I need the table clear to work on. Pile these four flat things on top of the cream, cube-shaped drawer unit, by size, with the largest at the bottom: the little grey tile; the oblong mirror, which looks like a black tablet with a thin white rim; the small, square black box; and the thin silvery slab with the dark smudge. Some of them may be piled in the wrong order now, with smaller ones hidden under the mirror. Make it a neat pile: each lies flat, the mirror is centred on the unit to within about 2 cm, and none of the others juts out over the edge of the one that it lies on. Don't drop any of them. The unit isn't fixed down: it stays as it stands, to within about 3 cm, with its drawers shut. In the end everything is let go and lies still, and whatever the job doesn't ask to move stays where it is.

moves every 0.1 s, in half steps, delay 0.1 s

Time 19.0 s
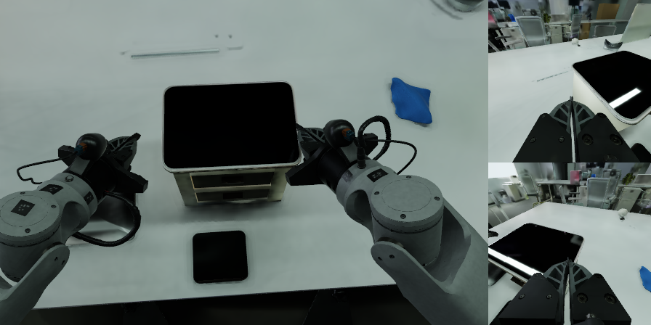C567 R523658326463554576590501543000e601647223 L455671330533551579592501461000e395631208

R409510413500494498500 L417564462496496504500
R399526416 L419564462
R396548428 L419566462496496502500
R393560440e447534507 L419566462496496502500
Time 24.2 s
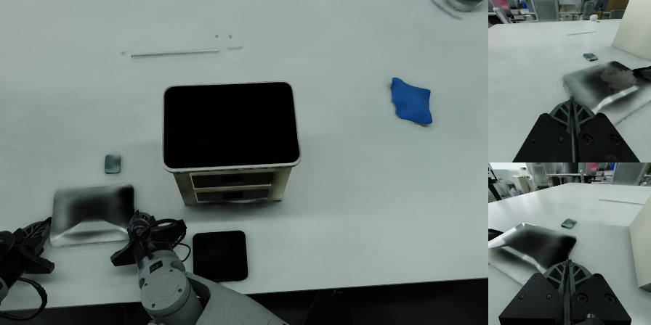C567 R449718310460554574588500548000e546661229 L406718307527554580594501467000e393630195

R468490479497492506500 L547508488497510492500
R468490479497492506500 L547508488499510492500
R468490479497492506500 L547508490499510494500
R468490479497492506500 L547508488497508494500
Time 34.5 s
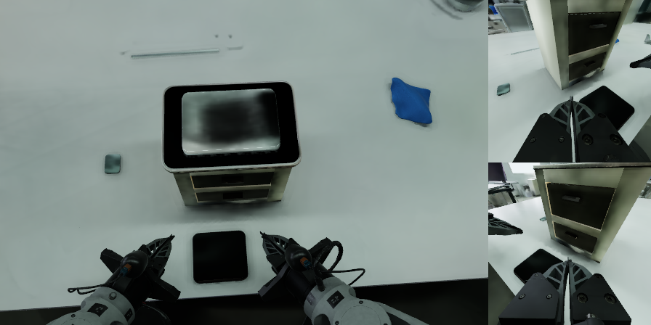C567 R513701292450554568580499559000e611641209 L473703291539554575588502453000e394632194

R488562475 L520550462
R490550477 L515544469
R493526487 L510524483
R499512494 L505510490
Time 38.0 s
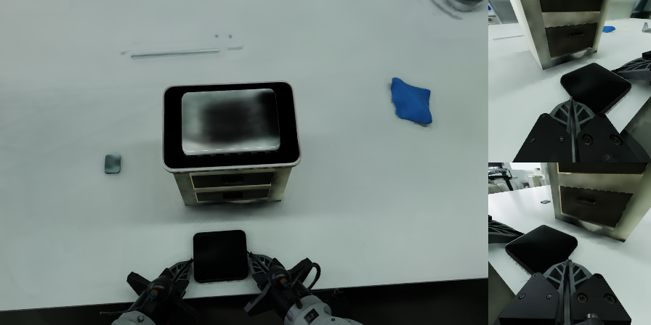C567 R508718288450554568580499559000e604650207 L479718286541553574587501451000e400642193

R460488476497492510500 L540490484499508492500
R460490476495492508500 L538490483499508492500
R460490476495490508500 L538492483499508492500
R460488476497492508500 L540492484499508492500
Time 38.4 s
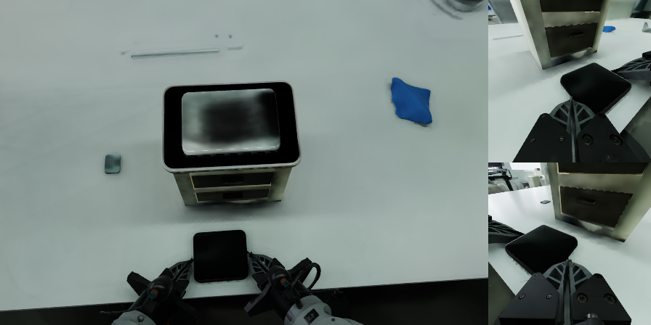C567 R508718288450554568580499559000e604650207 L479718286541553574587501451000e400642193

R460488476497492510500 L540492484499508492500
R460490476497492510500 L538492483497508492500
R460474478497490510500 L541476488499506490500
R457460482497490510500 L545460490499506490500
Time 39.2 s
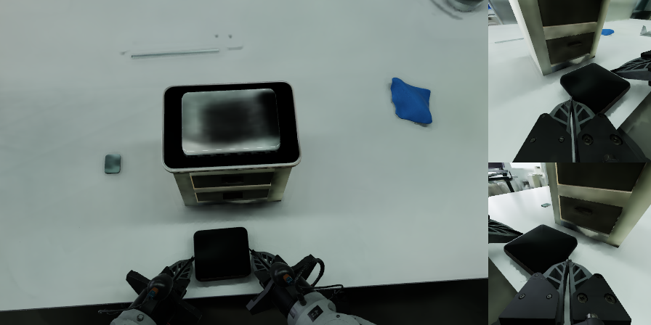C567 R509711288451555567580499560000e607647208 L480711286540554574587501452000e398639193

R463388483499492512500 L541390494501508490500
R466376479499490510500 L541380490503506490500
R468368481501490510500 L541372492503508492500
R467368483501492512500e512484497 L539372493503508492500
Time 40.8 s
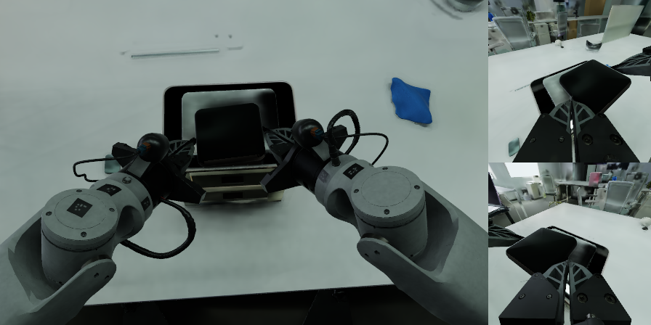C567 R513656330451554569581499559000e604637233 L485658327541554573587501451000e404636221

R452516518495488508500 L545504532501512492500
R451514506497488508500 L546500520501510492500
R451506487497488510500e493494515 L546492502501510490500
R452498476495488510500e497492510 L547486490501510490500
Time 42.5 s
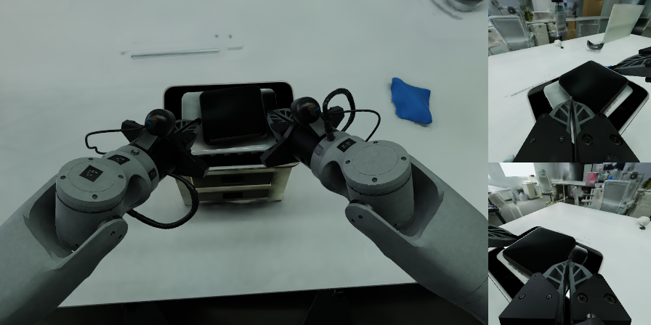C567 R514661338454554570583498556000e601636237 L486662335543554572585501448000e406635226

R439502466495496510500 L533490493499520492500
R443502467497492510500 L537490491501516492500
R443502467497488510500 L539494488501512492500
R456498474497490508500e499496506 L533494487501508494500
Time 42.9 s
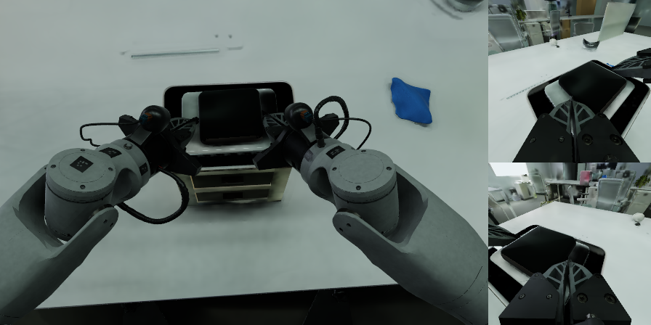C567 R513664338457554572586498552000e599638237 L485664336547554569582500443000e405633227

R466496479499492506500e501492506 L525494490500506496500
R477496486500494504500 L519496494500504496500
R487498491500496502500 L512498495500504498500
R487498491 L511498495
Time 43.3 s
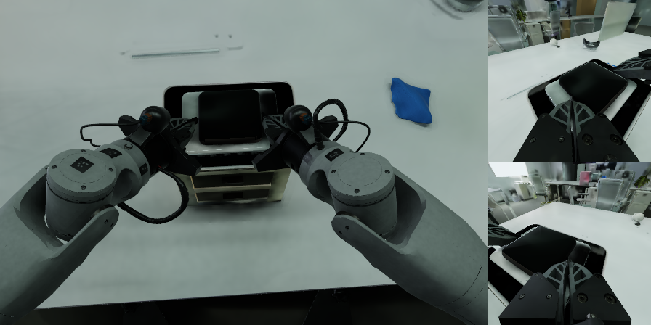C567 R513664337457554573586499551000e600638237 L484664336547554570583501444000e405633227

R493496493500496502500 L504498496500502498500
R497496494500498500500 L498498496
R500496496 L496498498
R506488497 L490490499
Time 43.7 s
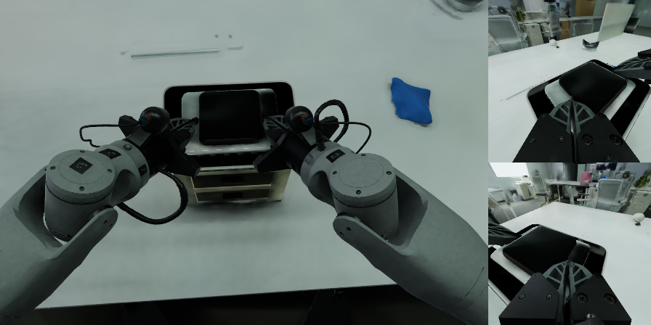C567 R513664337457553573586498552000e601637236 L485664336548554569582500443000e405633227

R510482499 L486482499
R506482501 L488484501
R500490500 L494490501
R498494500 L498496502
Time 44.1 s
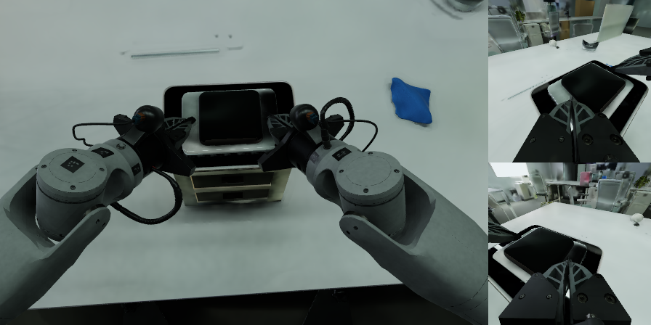C567 R514663337457554573585499552000e602636236 L483663335548554569582500443000e404632226

R498494500 L498496502
R498496500 L500496502
R498496500 L498496502
L498496502
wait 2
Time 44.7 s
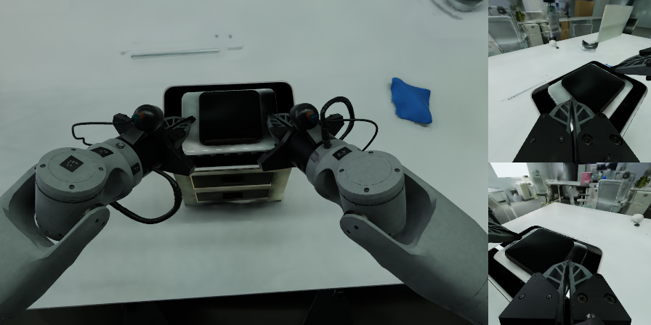C567 R514662337457554572585499552000e602636236 L483662336549554569582500442000e403632226

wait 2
R506494497 L482490498500498502500
R513488493 L464478499498496502500
R521484488500500500514 L436478500498490502514
R528482484500500500508 L418486501500486502507
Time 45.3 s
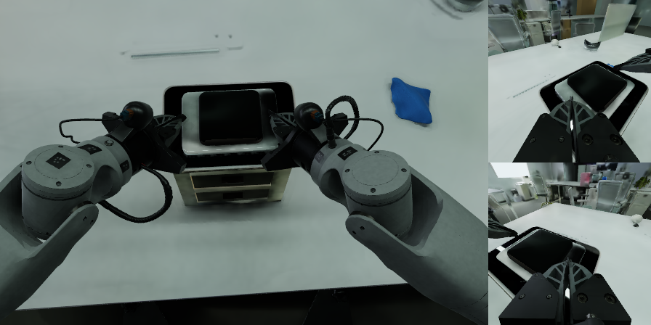C567 R516659336456553572585499552003e605634234 L476659336546555570584500445003e401630223

R538484477500500500530 L402528499496480502522
R545486474500500500524 L398562497494474503518
R547492472500500500540 L406598495492472503532
R545496472500500500529 L420612497492472503522
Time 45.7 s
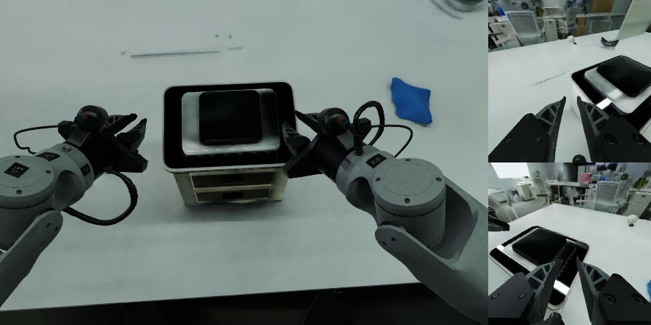C567 R524656331456553572585499552036e610631229 L458665336534556575591500458030e397628218

R545500472498500500536 L432626494490472503527
R545502472498502500523 L446630493490472501517
R547502474500502500512 L454630494492474501509
R545504474 L460626494492478501500
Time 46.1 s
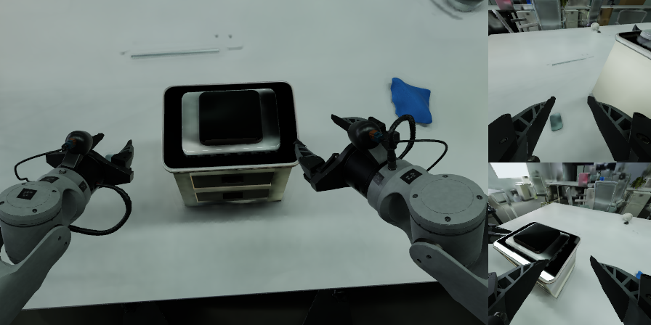C567 R534655325456553572585499552079e618623221 L442691337515561578598501481061e400635215

R538504477 L467608493492484501500
R532502479 L472590495494488501500
R524502484 L478568496496492502500
R519502490 L484554495498494500500
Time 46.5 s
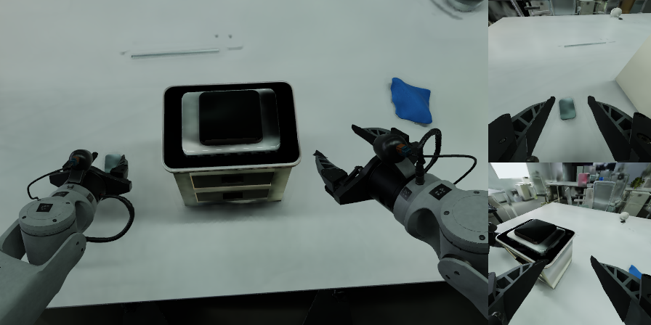C567 R541655321457554572585499552079e622617214 L435709337507564577600501490062e404640215

R509502495 L494528497
R502502498 L502514496
L506504499
L504504498
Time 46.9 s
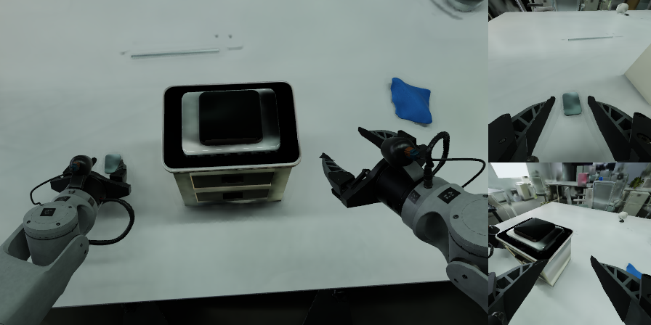C567 R543656321457554572585499552079e623615213 L434713337506564577600501492062e406642216

L504504498
L504504496
L504502498
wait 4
L500510498
L502518498
L500520498
L500516500
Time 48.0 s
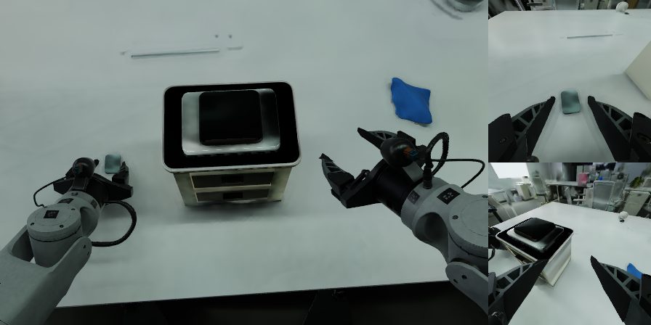C567 R542656321457554572585499552079e623615213 L434715336506564577600501492062e406643216

L500514500
L502514500
L500512500
L500510500
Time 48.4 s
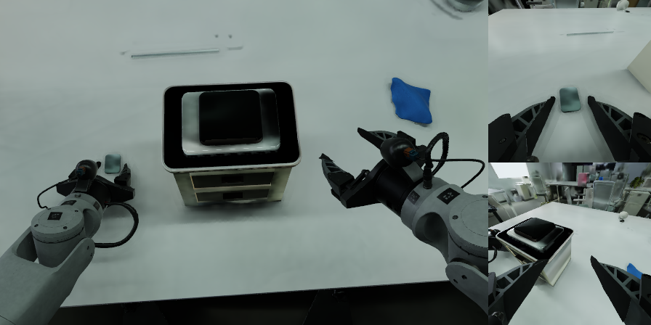C567 R542656321457554572585499552079e623615213 L435717337506564577600501492062e407644216

L498510500
L500508498498500500462
L498506496498500500462
L498506496498500500476
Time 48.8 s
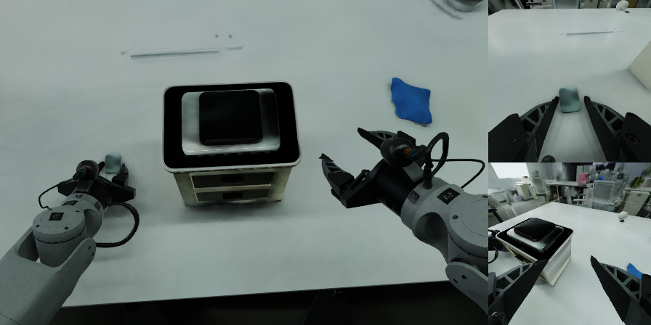C567 R542656321457554572585499552079e623615213 L435718337506563577600501492033e408644217

L496506496498500500492
L496506496498500500492
L498506496498500500492
L498506496
L498506496
L498506498
L498506498
L498506496
L498506496
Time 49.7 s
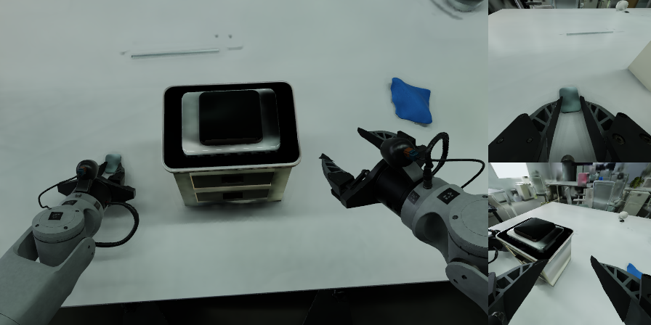C567 R542656321457554572585499552079e623615213 L435718337506563577600500491033e407644217

L498506496
L498506496
L504488496
L512470495
L520440500
L524420504
L528400507
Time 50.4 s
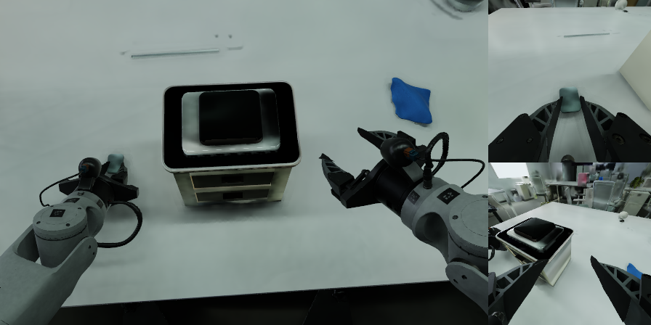C567 R542656321457554572585499552079e623615213 L439710335506565575600501492033e405642216

L530386507
L531376509
L533378507
L539378508
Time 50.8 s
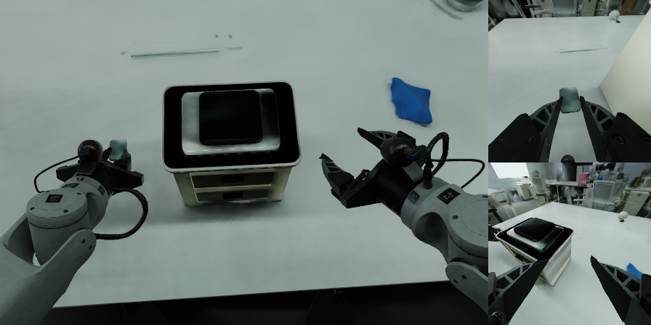C567 R542656321457554572585499552079e623615213 L445689335506566575600501492033e403639217

L543380508
L555384509506500499490
L566388508506502499490
L577396509506502499490
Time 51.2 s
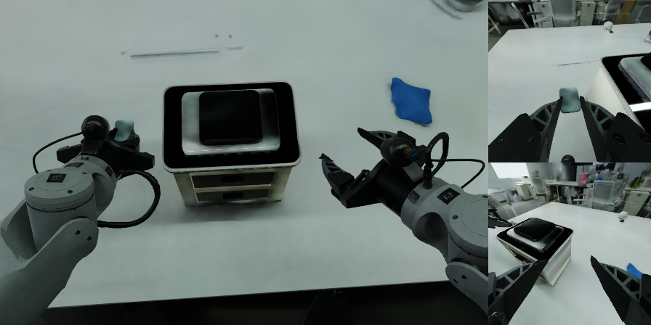C567 R542656321457554572585499552079e623615213 L453671335505566575600501492033e405638221

L583400510
L600418507
L608430508504502496490e552486571
L616458505e554480569
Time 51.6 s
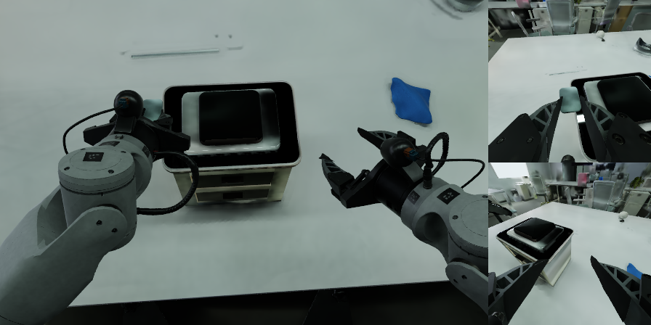C567 R542656321457554572585499552079e623615213 L470655335505565576600501493033e415640232

L612472508
L602500505
L590516504
L564524504e534498521
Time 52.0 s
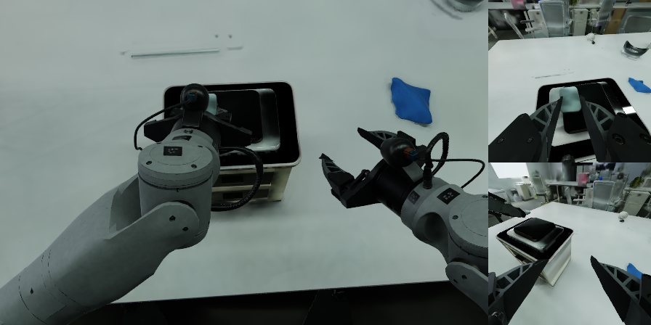C567 R542656321457554572585499552079e623615213 L493654336506564577600501492033e427639243

L548522502e523494516
L522514504
L508512501
L500510502
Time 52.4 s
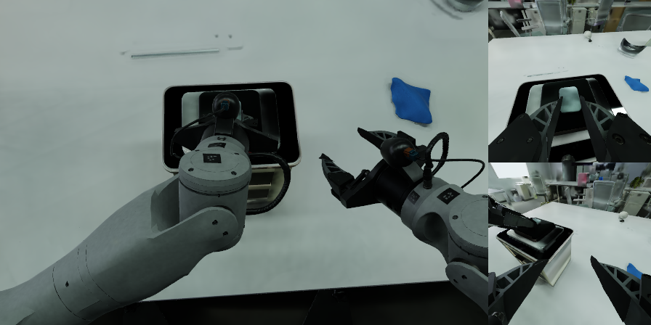C567 R542656321457554572585499552079e623615213 L499658336506564577600501491033e431639245

L498510502
L496504502502498500524
L496500502500498500524
L498500500500500500516
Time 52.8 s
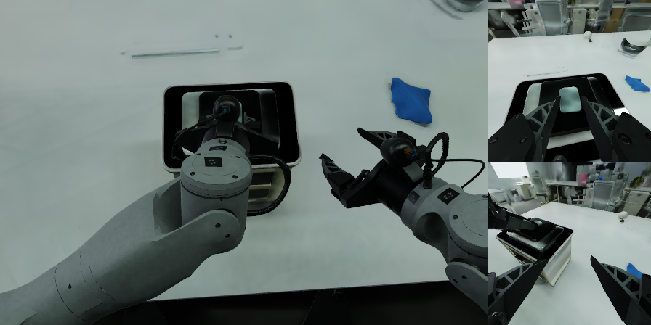C567 R542656321457554572585499552079e623615213 L499660336506563577600501492047e431640244

hold
hold
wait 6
L498482498
L494466495
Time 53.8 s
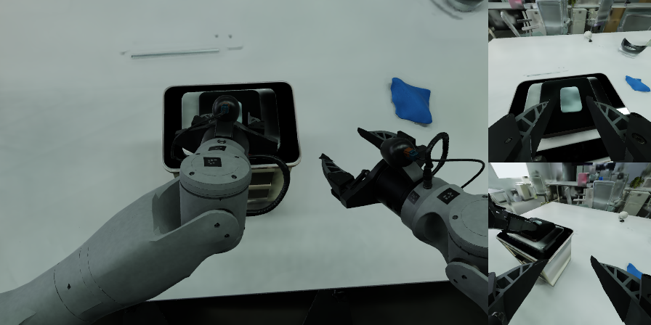C567 R542656321457554572585499552079e623615213 L499660336506564576600501491056e430639244

L475450486502500498507
L456446476502500498507
L429460461502498500516
L412476450502498500513e410474454
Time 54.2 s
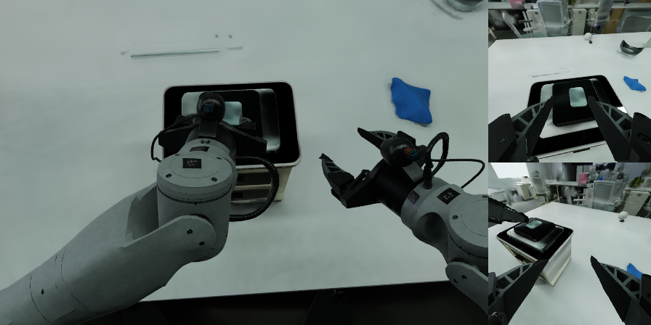C567 R542656321457554572585499552079e623615213 L491651330506564577600501491068e423637240

L404486447500500500512e399466441
L400486451502500502507
L416486456
L429490461
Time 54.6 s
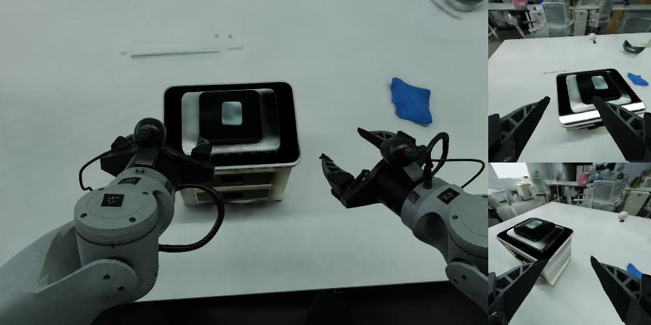C567 R542656321457554572585499552079e623615213 L473649320507564577600501491080e406632229

L448492473
L460494480
L479494490e479476484
L492496497e490484497
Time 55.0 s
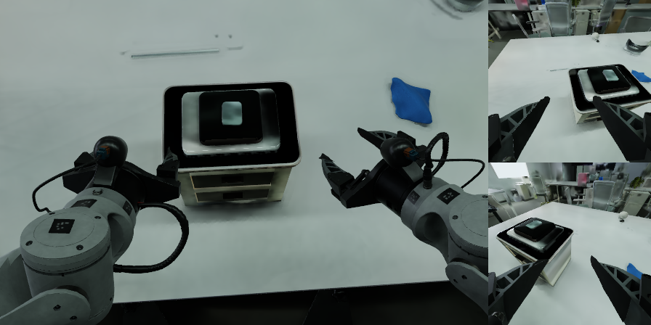C567 R542656321457554572585499552079e623615213 L465648315506564577600501491080e399628222

L500494502
L502494502
L502494502
L502494502
L502496500
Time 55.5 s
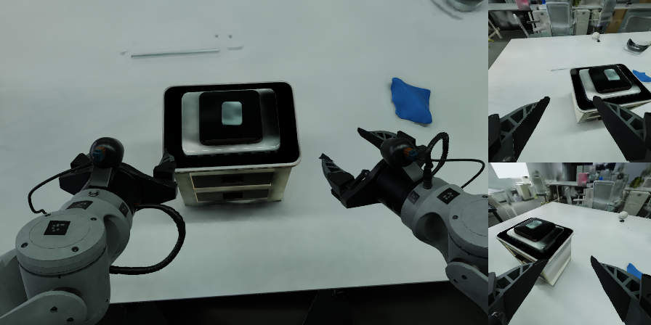C567 R542656321457554572585499552079e623615213 L465648315506564577600501491080e398626221

L500496500
hold
hold
hold
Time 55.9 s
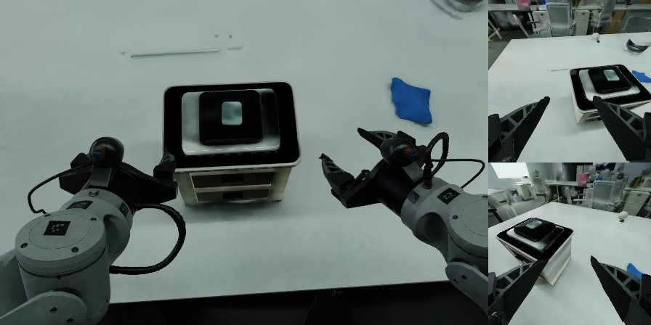C567 R542656321457554572585499552079e623615213 L465648315506564577600501491080e398626221

hold
hold
hold
hold
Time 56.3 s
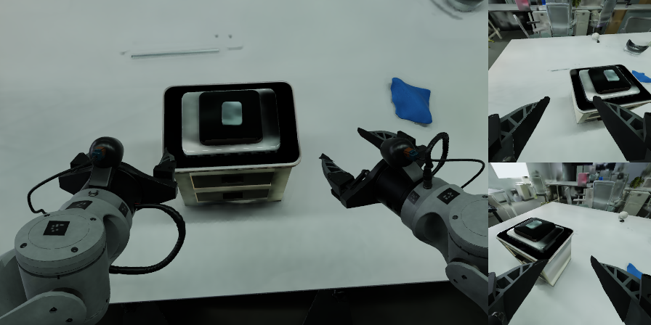C567 R542656321457554572585499552079e623615213 L465648315506563577600501491080e398626221

hold
hold
hold
hold
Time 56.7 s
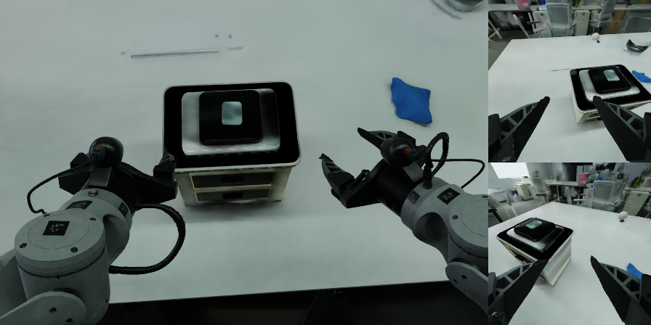C567 R542656321457554572585499552079e623615213 L465648315506563577600501491080e398626221

done
